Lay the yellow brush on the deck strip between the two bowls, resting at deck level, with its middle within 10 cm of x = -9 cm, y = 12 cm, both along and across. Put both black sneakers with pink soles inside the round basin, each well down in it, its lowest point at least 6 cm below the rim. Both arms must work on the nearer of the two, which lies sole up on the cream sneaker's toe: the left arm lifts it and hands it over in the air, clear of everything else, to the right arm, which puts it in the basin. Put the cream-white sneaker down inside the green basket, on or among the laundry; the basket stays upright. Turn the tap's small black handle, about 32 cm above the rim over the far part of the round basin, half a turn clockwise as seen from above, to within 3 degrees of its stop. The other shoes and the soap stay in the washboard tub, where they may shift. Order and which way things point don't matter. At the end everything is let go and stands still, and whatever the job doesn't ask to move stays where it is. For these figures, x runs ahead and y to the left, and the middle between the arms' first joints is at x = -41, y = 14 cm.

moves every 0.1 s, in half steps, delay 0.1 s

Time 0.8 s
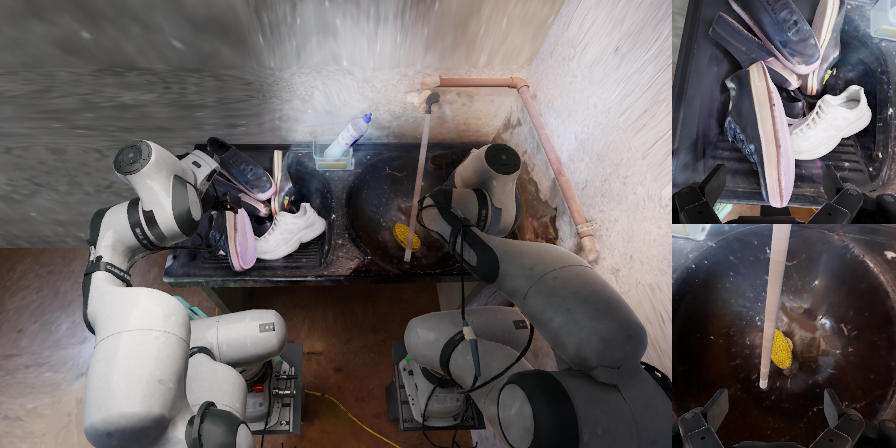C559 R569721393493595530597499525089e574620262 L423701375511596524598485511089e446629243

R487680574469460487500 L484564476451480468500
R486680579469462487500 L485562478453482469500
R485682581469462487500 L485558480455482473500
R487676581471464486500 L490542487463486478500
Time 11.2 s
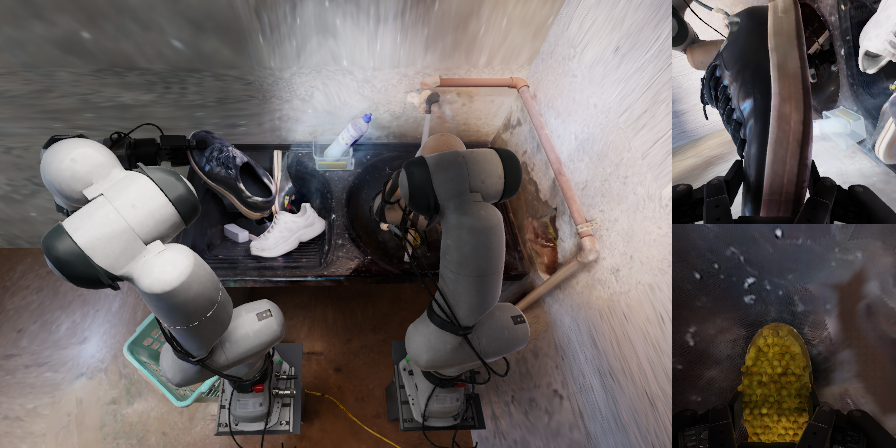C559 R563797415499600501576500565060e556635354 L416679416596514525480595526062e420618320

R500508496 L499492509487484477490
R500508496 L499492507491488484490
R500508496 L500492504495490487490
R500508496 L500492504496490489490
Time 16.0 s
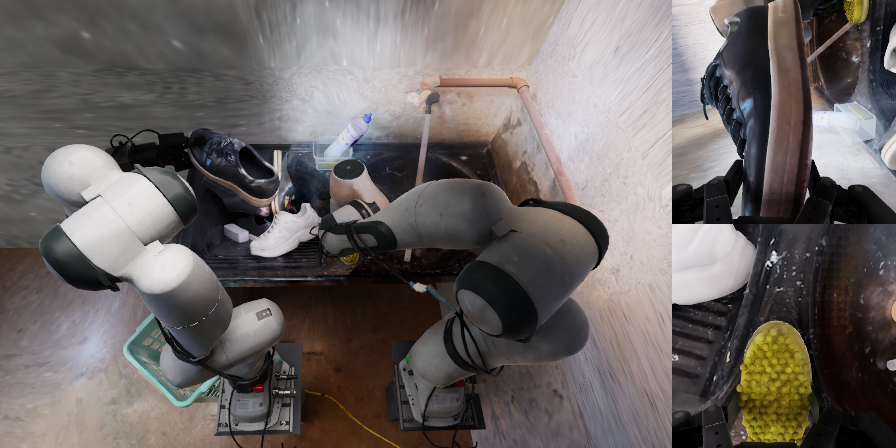C559 R506746376500600499596500528077e563611298 L416678417595506531487598518062e420618320

R503496497502502499512
R502494499
R502492499
R504494500
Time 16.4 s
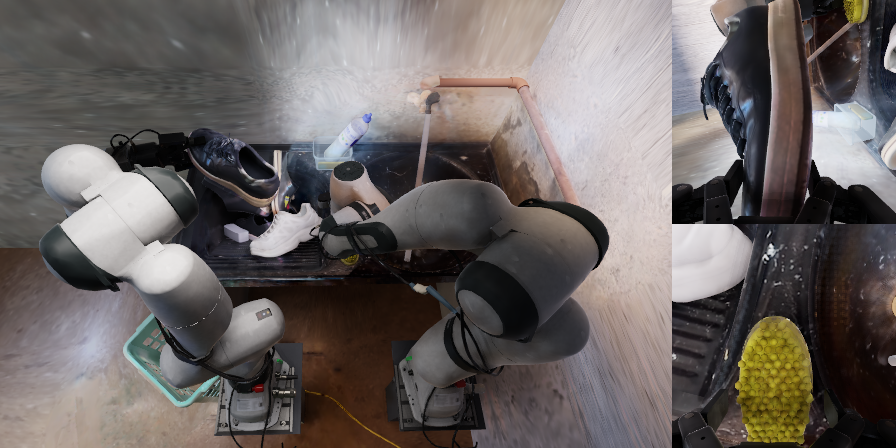C559 R506746375500600499596500526089e563611298 L416678417595506531487598518062e420618320

R504496500
R505498502
R503500501
R503500501
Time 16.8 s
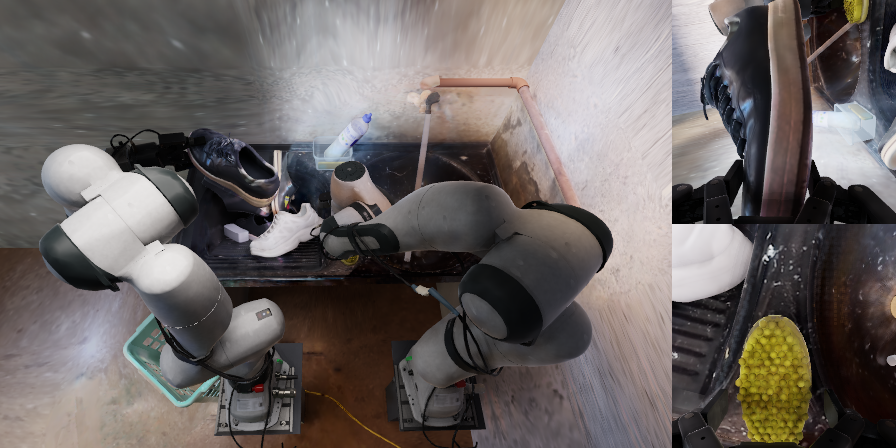C559 R506745375500600500596500527089e564611297 L416678417595506531487598518062e420618320

hold
hold
hold
R500478500 L500504506502490499490
R498456501 L499506513503482497490
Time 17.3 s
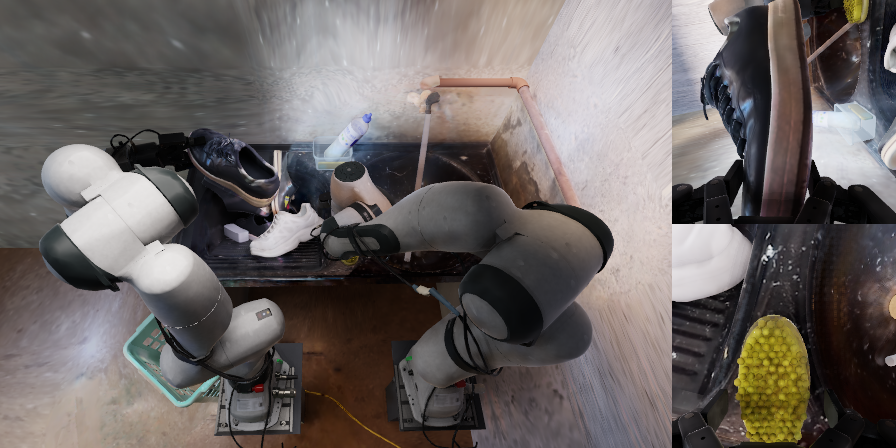C559 R506745375500600500596500527089e565611295 L415679418595507532487597518062e420617319

R497408508501496502500 L502510527506462493490
R494364513501492504500 L507508538508444488490
R480338536508478514500 L511506539509434485490
R470330555512464525500 L517502532509432485490
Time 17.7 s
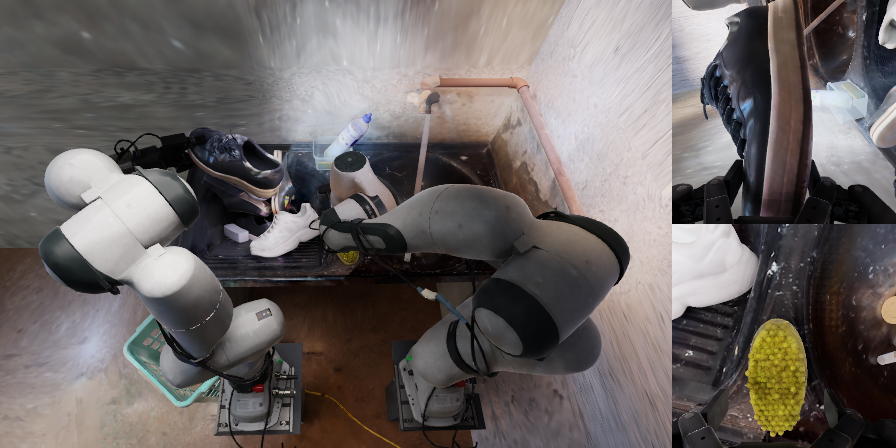C559 R504727379497600504595502531089e570611289 L413683426584503554485597518062e423616315

R461338570515454533500 L519496516507444486490
R453348575515448537500 L517492506506458489490
R446354580515444537500 L513488495505474491490
R440358582517442536500 L508484493504484494490
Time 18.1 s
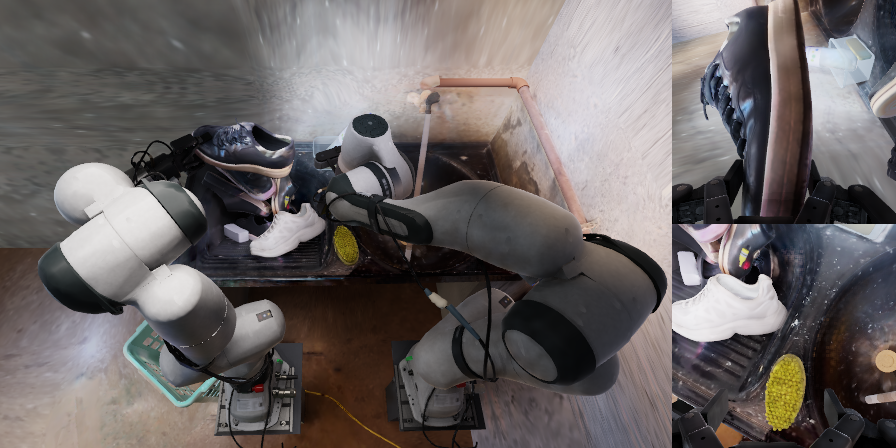C559 R500706390480597513586511550089e577612285 L415685428574499568485597517062e426613309

R437358586518442538500 L504484494503490497490
R436358586518440538500 L503484497503492497490
R435358591518440538500 L503484497503492497490
R433360596519440537500 L503484497503492497490
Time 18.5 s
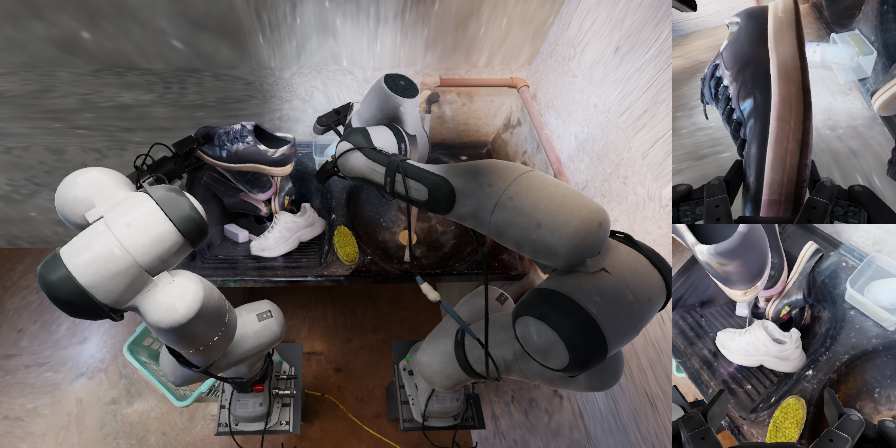C559 R493682403454588515563520575089e580612289 L415684428572498570486597517062e428613307

R421366599524438538500 L505488496501494497490
R410372599528436538500 L505490496
R392404580535440538500 L503494497
R377434565540444536500
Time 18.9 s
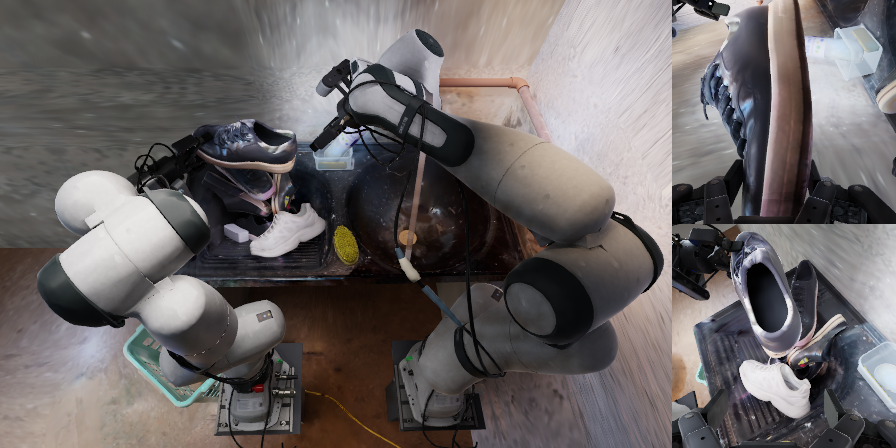C559 R483663414434574511535518592089e577612297 L416683427570497571486597518062e429612305

R391468544535458527500
R410486534530468520500 L497502503
R440492528520482513500 L497502503
R462492524515488509500 L497502503
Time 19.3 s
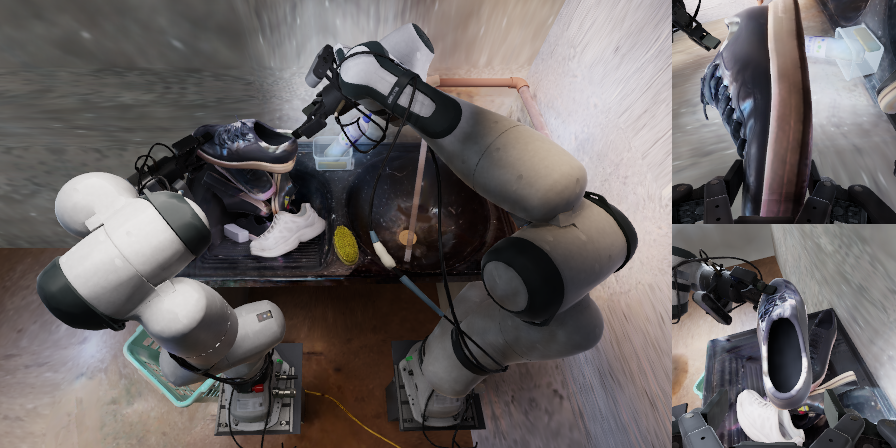C559 R472661417426567509521510597089e573611302 L416683427570497571486597518062e429612304

R476490520509494507500 L497502503
R481490518507494506500 L497502503
R481492516506496504500 L497502503
R480492515506496504500 L497502503
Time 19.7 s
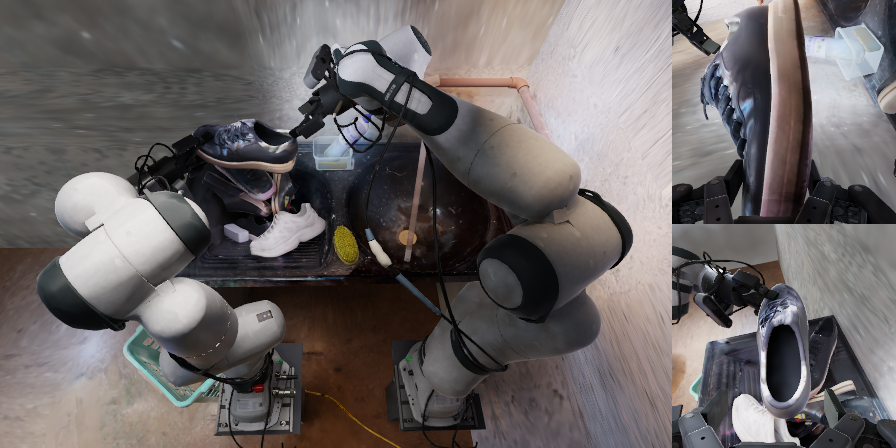C559 R472661418425565509519509598089e572611303 L416683427570497571486597518062e429612304

R482496514 L497502503
R487500512 L497502503
R492502507 L497500503
R497500503 L497500503
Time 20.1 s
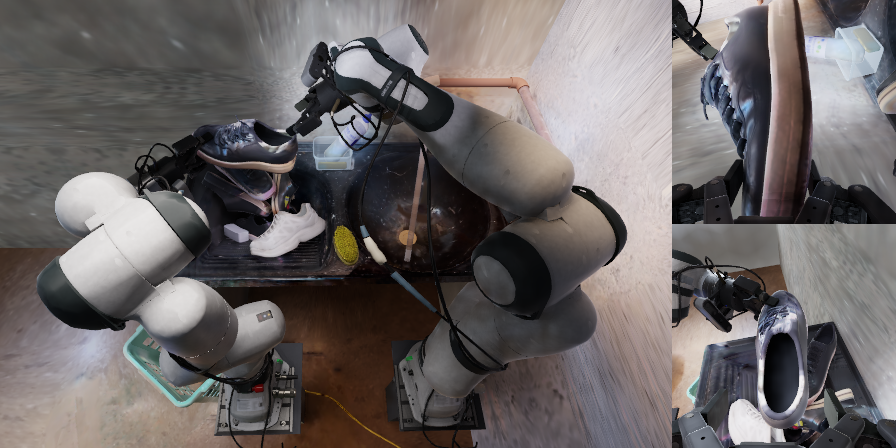C559 R469660419424564509518507598089e570611304 L416683427570497571486597518062e429612304

L497498503
R504498499
R503498497
R503500497
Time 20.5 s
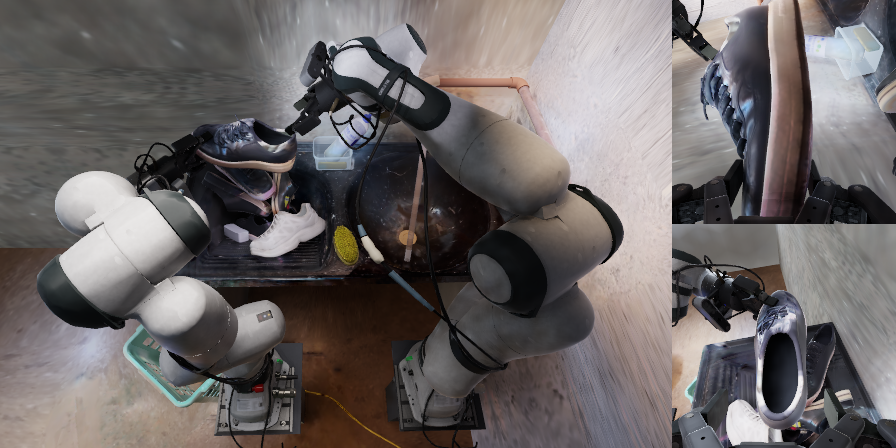C559 R469660420424564509518506598089e569611305 L415683428570497571486597517062e429612305

R503500497
R503500497
R503500497
R503500497
R503500497
R490510497
R478522498501502502500
R454544499
R432566503501502504500
R425574506
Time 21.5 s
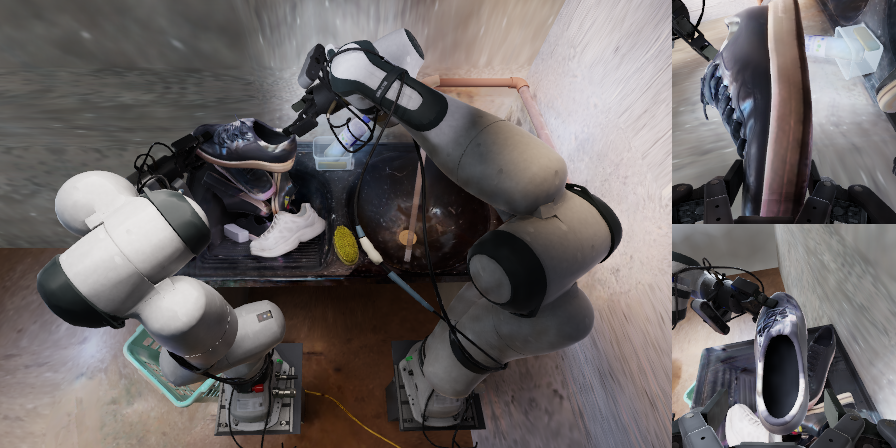C559 R464664419422562510519507598089e567611306 L415683428570497571486597517062e429612305

R425574511
R430566513
R434558514
R438550516
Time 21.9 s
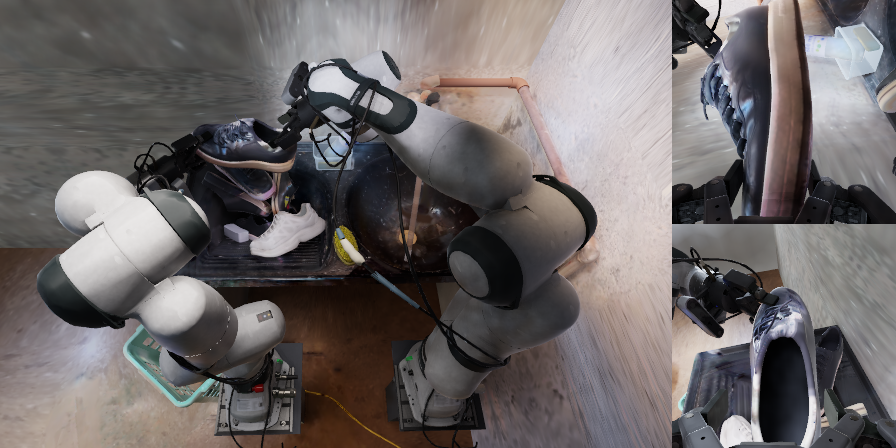C559 R454674420422562510519508598089e561612310 L415683428570497571486597517062e429612305

R440544518
R451534518
R459524516
R470514512
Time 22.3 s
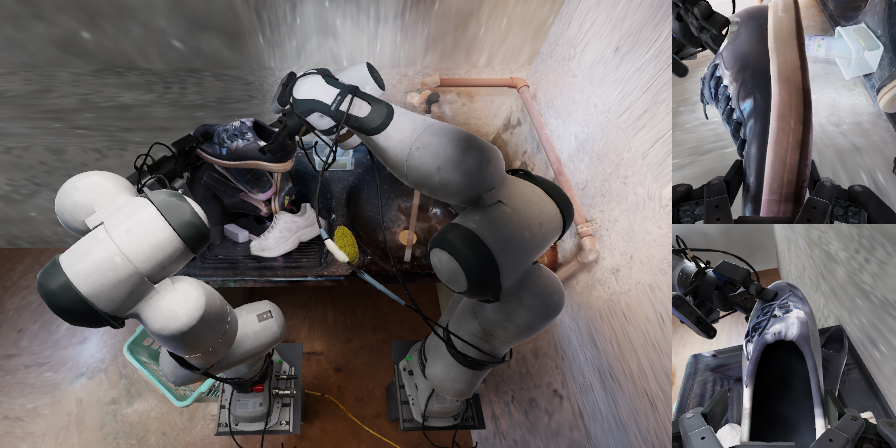C559 R449679421422562510519508598089e556613312 L415683428570497571486597517062e429612305

R478506511
R484502509
R488502507
R488502507502498499460
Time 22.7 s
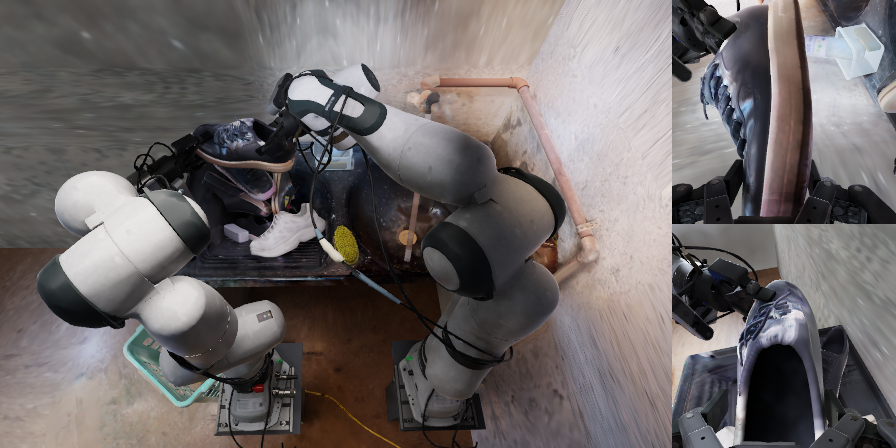C559 R448679421422562511519507598088e554613313 L415683428570497571486597518062e429612305

R488504507502498499460
R490504506502500499460
R490504502502498499460 L504502499
R493504503502500499460 L506502500
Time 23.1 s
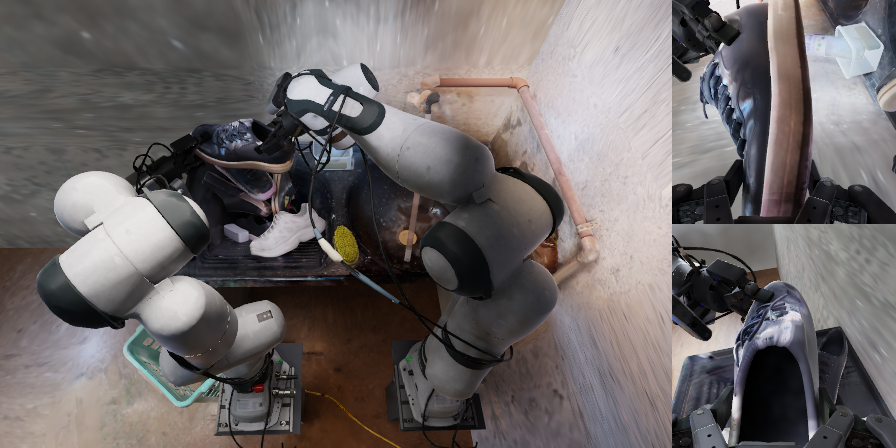C559 R447679422422562511519507598080e554613313 L414683427570497572486597517062e429612305

R494504502502500499460 L508502499
R494504502 L509500501
R497504503 L509500501
R497502503 L509500501
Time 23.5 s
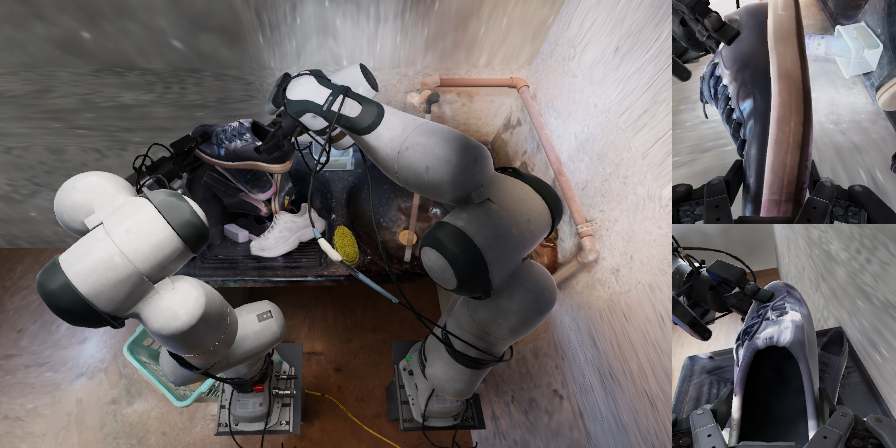C559 R447680422422562511519507598080e554613313 L414683427569497572486598517062e428612305

R497502503 L509500501
R497502503 L509500501
R496502501 L509500501
R496502501 L509500501
R496502501 L509500501
R496502501 L509500501
R496502501 L509500501
R496502501 L511500500500502500527
R496502501 L511500500500502500527
R496502501 L511500500500502500527
